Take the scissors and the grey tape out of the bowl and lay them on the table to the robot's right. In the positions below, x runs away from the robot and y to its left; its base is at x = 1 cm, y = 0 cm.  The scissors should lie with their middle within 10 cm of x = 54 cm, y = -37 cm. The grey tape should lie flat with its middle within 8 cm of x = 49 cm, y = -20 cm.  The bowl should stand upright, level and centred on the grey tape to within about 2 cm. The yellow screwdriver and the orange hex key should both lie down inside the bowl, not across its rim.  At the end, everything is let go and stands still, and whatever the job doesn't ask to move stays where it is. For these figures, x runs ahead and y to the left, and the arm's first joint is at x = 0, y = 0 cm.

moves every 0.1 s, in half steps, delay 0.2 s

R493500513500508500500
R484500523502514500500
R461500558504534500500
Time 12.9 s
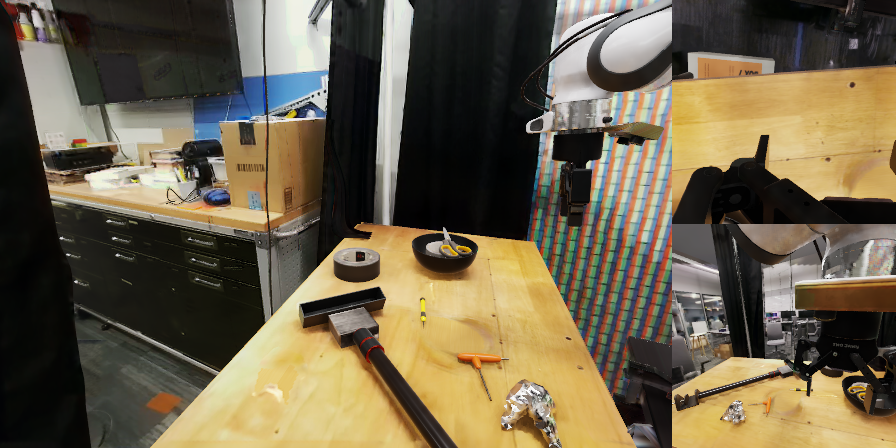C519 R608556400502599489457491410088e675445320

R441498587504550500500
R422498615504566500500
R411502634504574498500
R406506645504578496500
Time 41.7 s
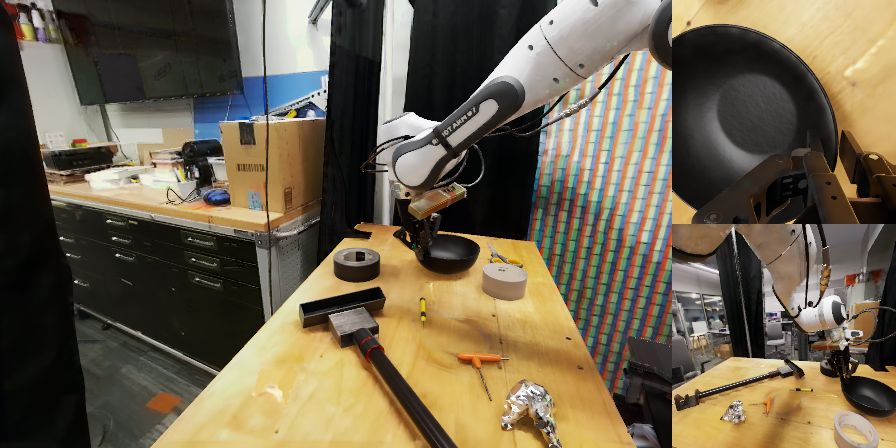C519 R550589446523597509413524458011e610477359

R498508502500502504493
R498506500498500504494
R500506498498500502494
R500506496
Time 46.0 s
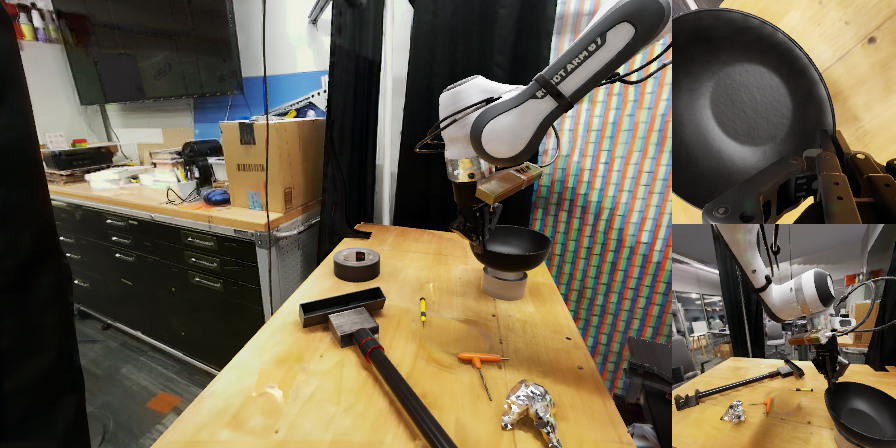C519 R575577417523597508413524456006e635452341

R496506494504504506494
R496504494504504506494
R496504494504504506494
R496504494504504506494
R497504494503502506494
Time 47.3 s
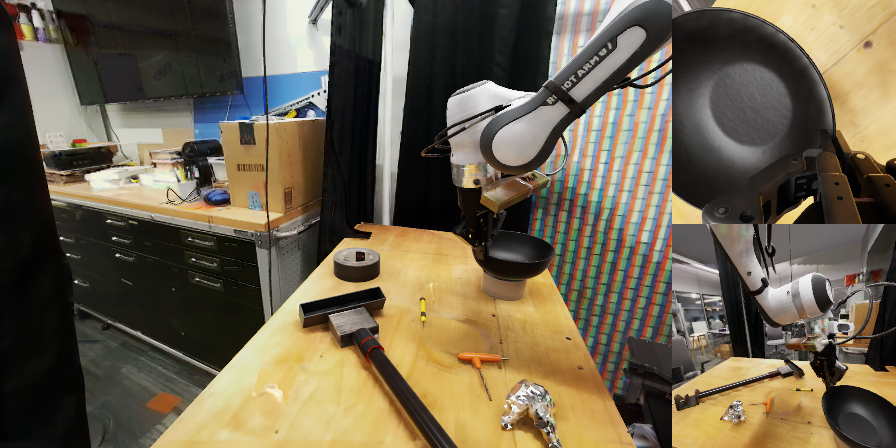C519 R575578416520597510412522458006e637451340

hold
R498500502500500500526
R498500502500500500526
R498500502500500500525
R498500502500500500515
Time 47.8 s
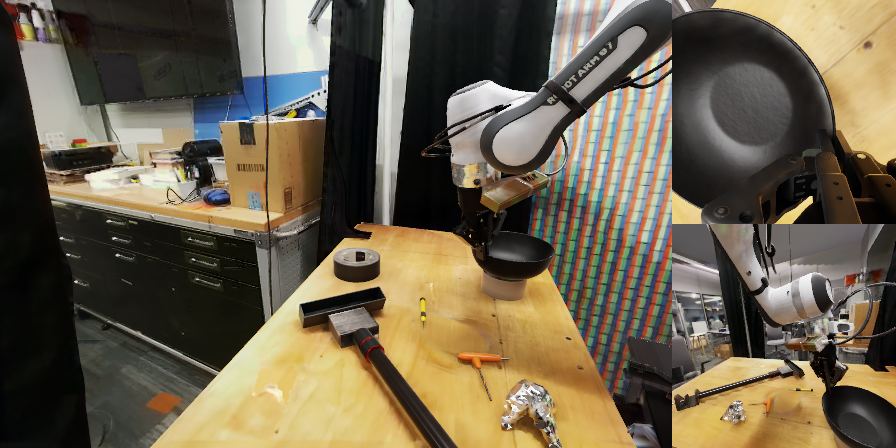C519 R575578416520597510412522458017e637451340

R498500502500500500506
hold
hold
hold
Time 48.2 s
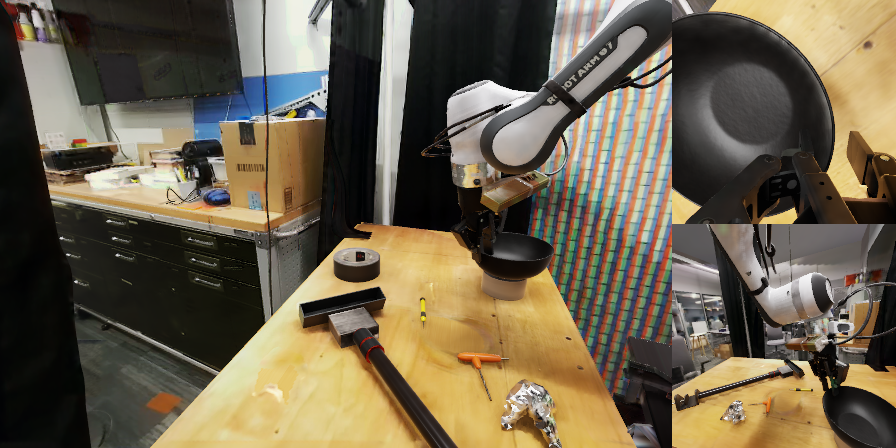C519 R575577417520598510412522458033e637451340

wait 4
R496484500
R492468497
R489442487498482502500
R490422473494466504500
R486434431490444505500
R485456393489430507500
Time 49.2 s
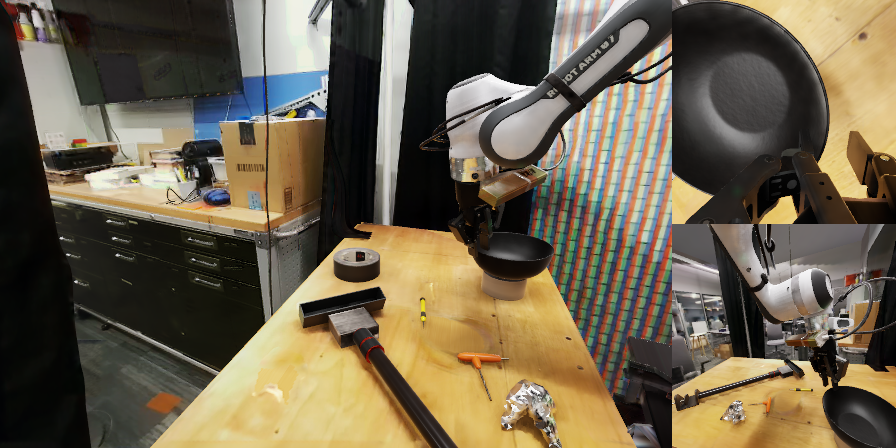C519 R571571416516598512415520450033e640449338

R484494355487422507500
R482522335485418509500
R477538329483418510500
R477542329483418510500
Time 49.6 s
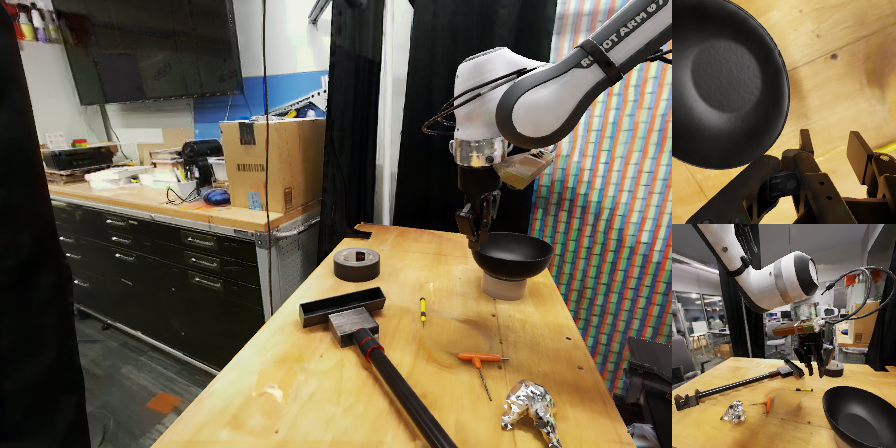C519 R566568398509599511439514422033e647447333

R478550339483418510505
R479554347481418508505
R485578373484432505500
R487600395486446505500
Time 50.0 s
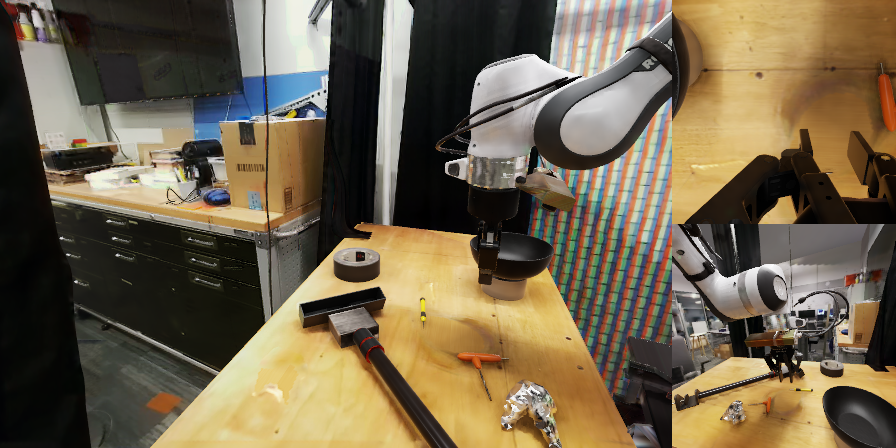C519 R561576375502600504475505403038e648446329

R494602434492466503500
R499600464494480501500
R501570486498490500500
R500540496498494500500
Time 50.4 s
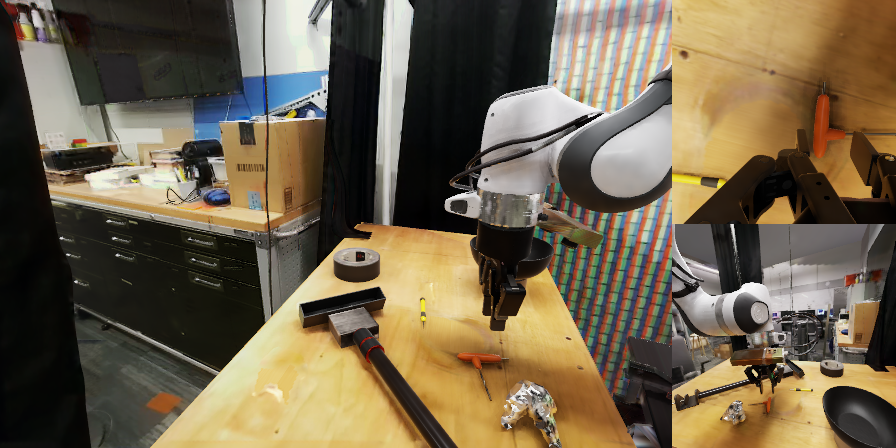C519 R560589364500600501492501400038e644447329

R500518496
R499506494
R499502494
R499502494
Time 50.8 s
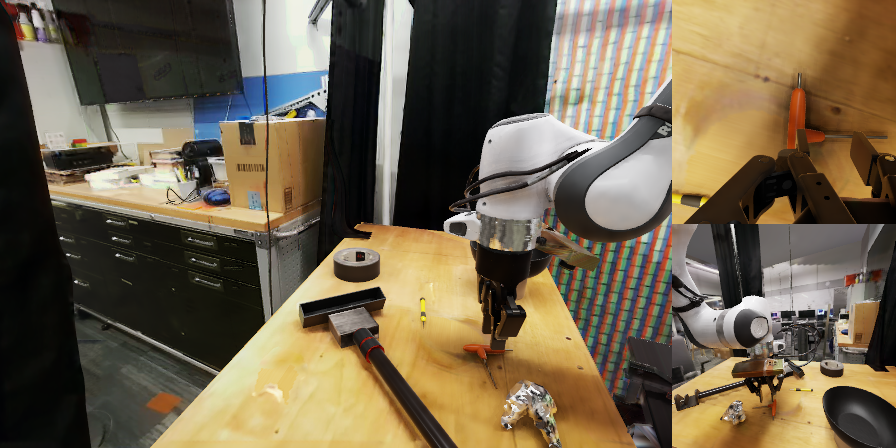C519 R560592364501600501493501400038e640448330

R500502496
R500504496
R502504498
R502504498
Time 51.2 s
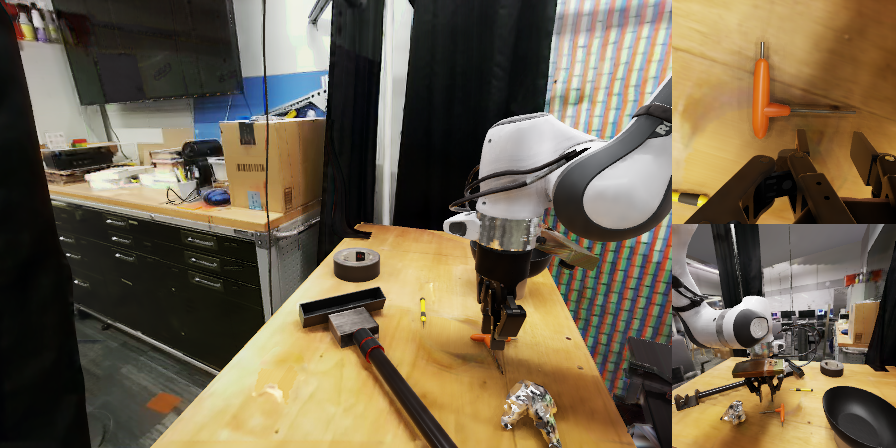C519 R559592364500600500494500400038e640448330

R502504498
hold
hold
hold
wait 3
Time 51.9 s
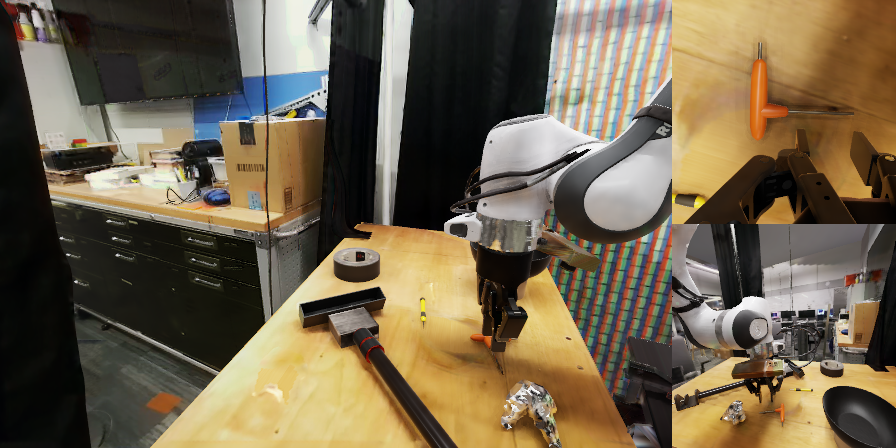C519 R560592364500600500494500400038e640448330

R509500511
R516500523500504500500
R538502551500506500500
R559502579500508500500
R559520581500508500500
R552538570500506500500
R533548539
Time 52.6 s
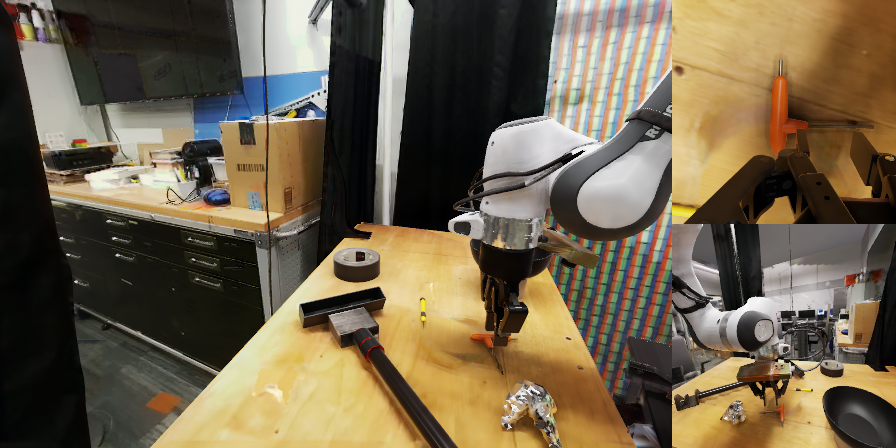C519 R566594373500600500490500400038e639449332

R518552519
R507544507
R501532506
R499516506
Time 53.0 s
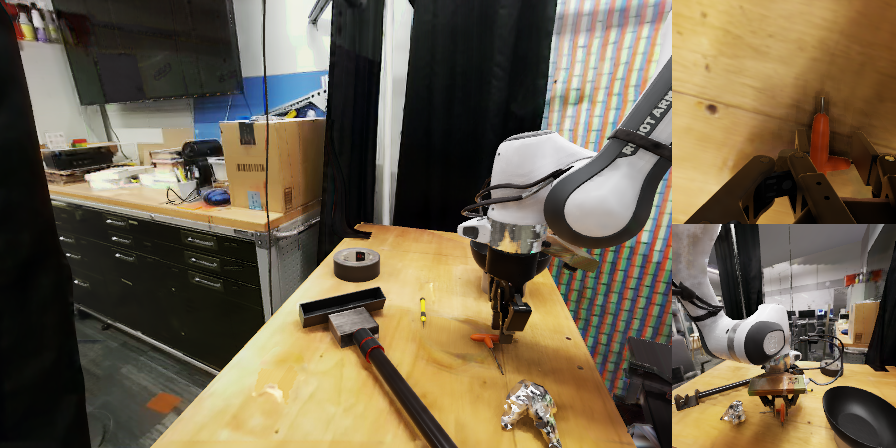C519 R570600376500600500489500401038e637450334

R497506506
R497500506
R497498506
R497498506500500500463
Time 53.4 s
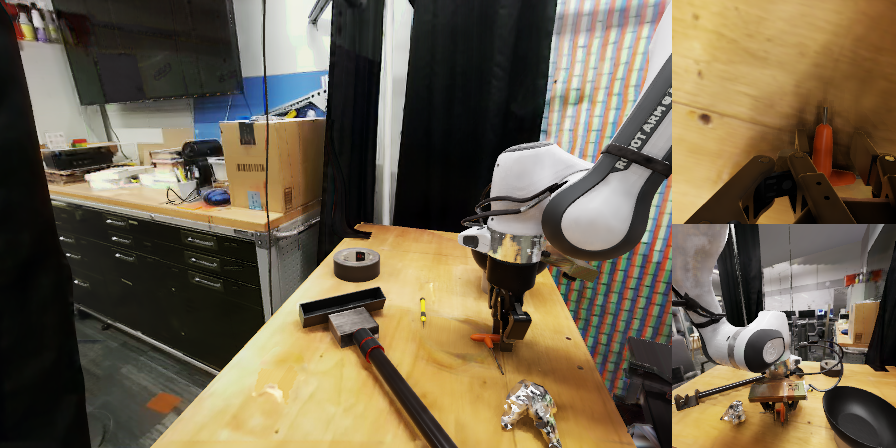C519 R570603376500600500489500401038e634451335

R497498506500500500463
R499500508500500500466
R501496506500500500476
R503496506500500500486
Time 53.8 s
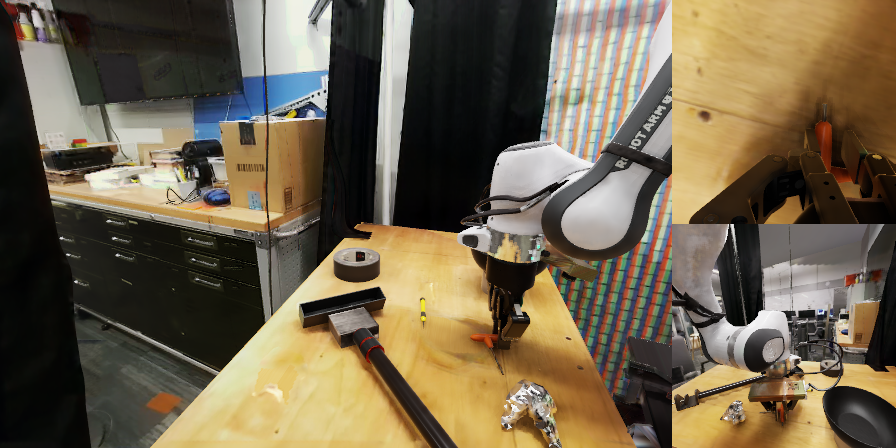C519 R569602376500600500489500401014e634451335

R501496506500500500486
R501496506500500500486
R501496506
R501496506
R501496506
R501496506
R500482504
R500466502
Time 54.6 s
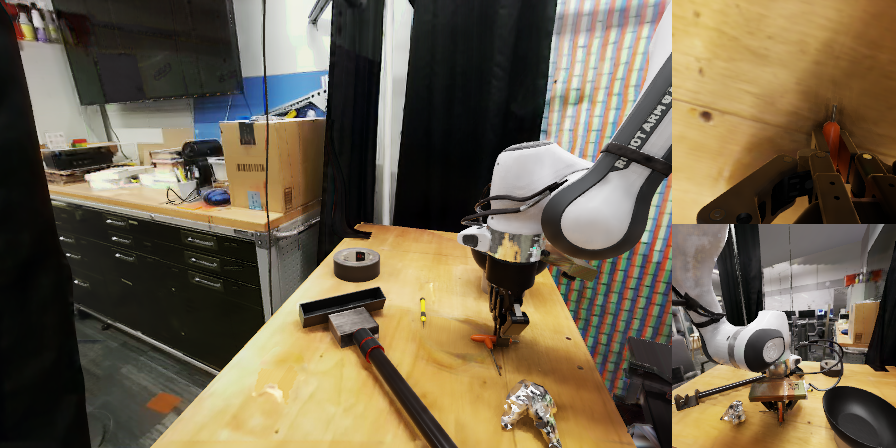C519 R570602376500600500489500401014e635451335

R502426500
R506388497
R510354497
R512334495
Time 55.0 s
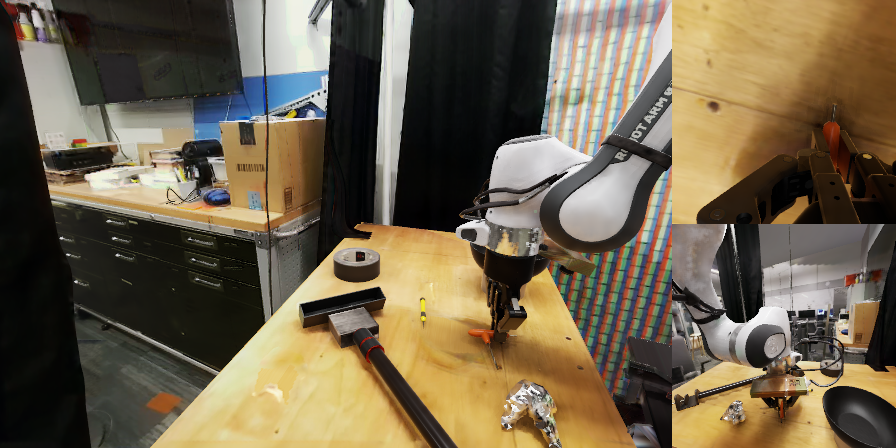C519 R568597377499600500490500400014e640449333

R515356493
R517386492
R520434494502504496490
R520470496501504494490
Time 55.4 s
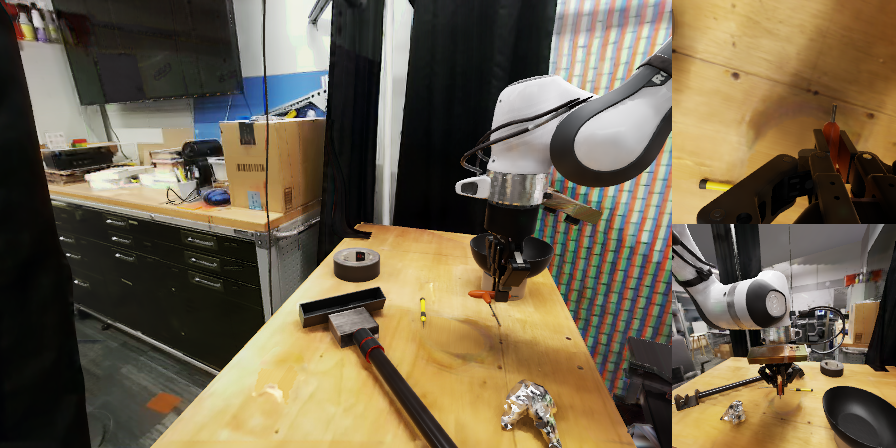C519 R567575377498600499491499400014e653445329

R518492498501504494490
R516500499501504492490
R516502499501504494490
R514500501501504494490
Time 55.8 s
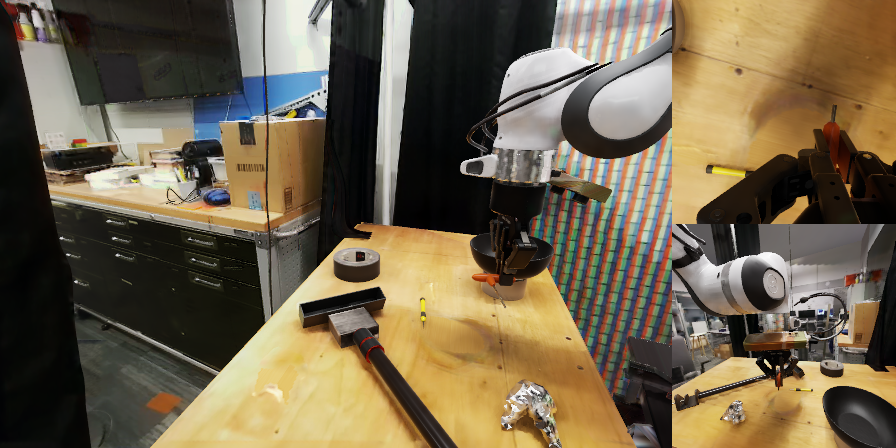C519 R568571377497600499491499400014e659444327

R510500501502504496490
R508498499
R504498500
hold
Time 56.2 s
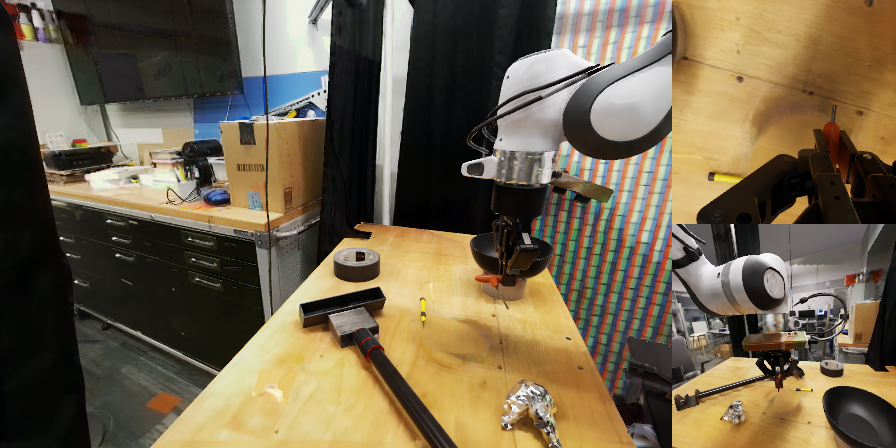C519 R569572377500600500489500401014e659444327

hold
hold
hold
hold
hold
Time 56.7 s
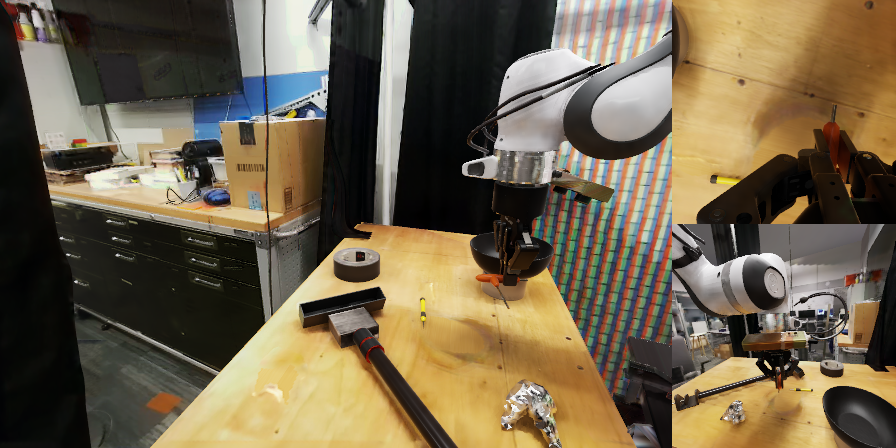C519 R570571377500600500489500401014e659444327

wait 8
R507496515500492500490
R513492531500484500490
R531482576500462500490
R544474613500444500490
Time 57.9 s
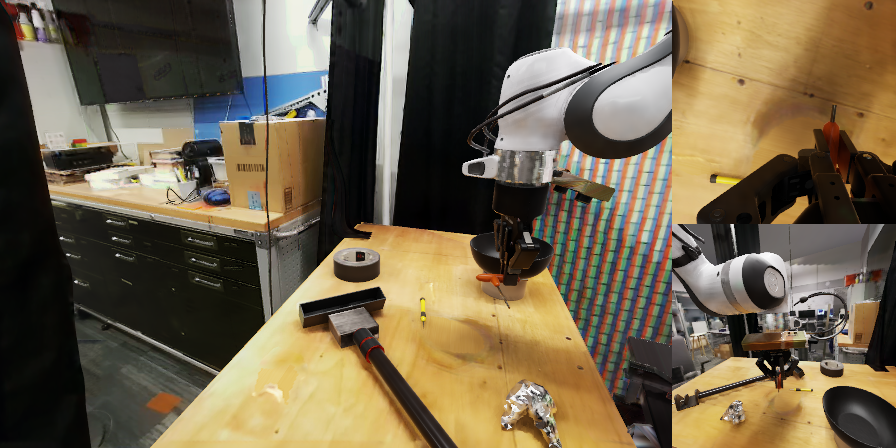C519 R571571379500600500493500400014e660444328

R555470648500430500490
R560470667500424500490
R563480675500420498490
R559490680502418498490
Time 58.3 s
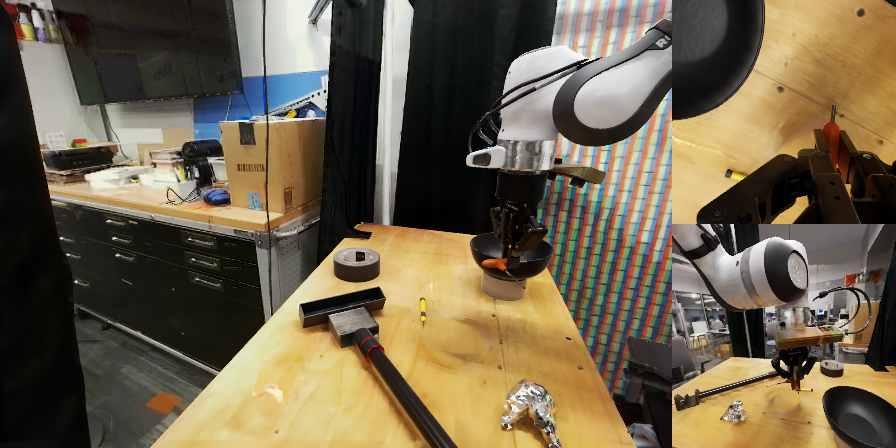C519 R579568394499600500520500402014e660445330

R553508676502416496490
R547520673500416496490
R527560632500438496490
R512596595498460496490
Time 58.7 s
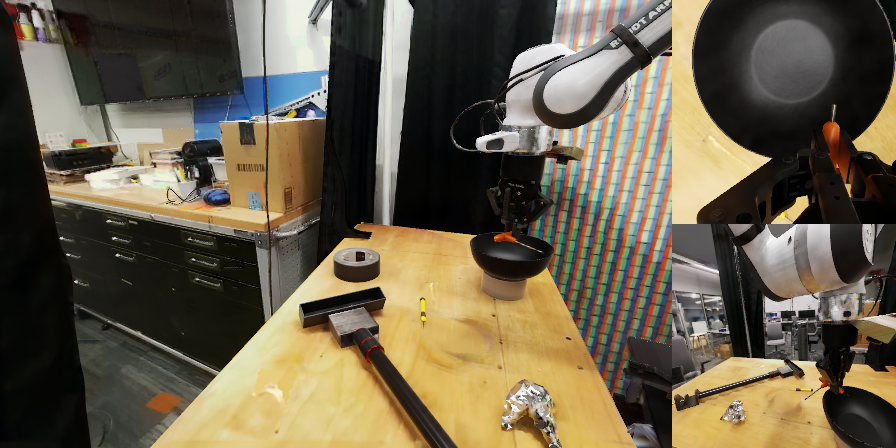C519 R590566418499600501558501418014e657446335

R495608557500478498490
R485604539502488500490
R483578532502494500490
R484552527
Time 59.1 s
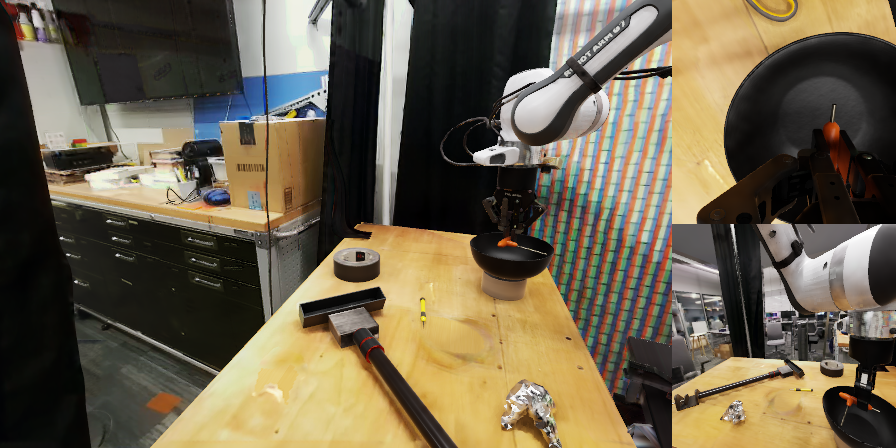C519 R594579427501600499570498429014e646449341

R486528525
R486514525503498506490
R486508523503498506490
R488508523503498506490
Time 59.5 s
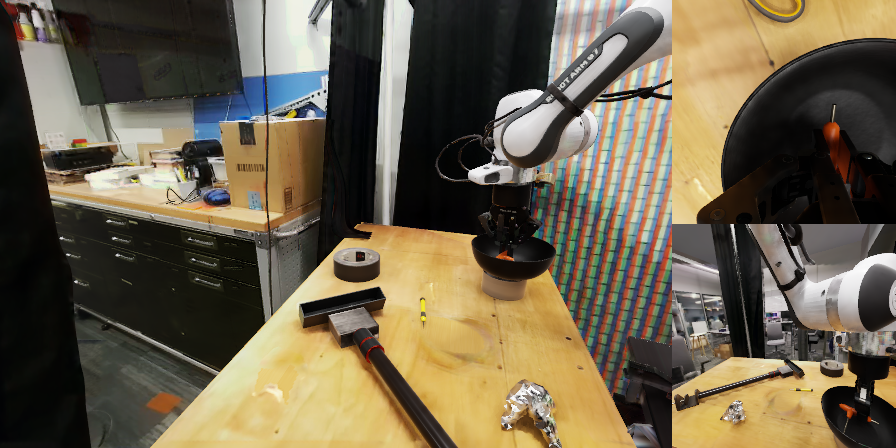C519 R593583428503600499570497429014e641451344

R488508521503498506515
R488508521503498506515
R490508519502498504515
R493508513502498502506
